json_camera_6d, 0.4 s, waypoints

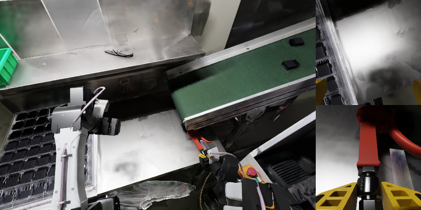R 246 265 828, -32 -33 89, 93 -31 22, 24. L -223 89 634, 2 24 97, 100 5 -4, 94. Camera 841, 0 -65 -76
{"right": {"position": [0.246, 0.265, 0.828], "rotation": [-0.204, -0.893, -0.401, 0.926, -0.309, 0.216], "gripper": 0.024}, "left": {"position": [-0.223, 0.089, 0.634], "rotation": [0.061, -0.970, 0.236, 0.998, 0.054, -0.037], "gripper": 0.094}}

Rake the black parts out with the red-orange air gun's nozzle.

{"right": {"position": [0.262, 0.277, 0.828], "rotation": [-0.172, -0.912, -0.373, 0.945, -0.259, 0.198], "gripper": 0.000}, "left": {"position": [-0.223, 0.089, 0.634], "rotation": [0.062, -0.970, 0.236, 0.998, 0.054, -0.037], "gripper": 0.094}}
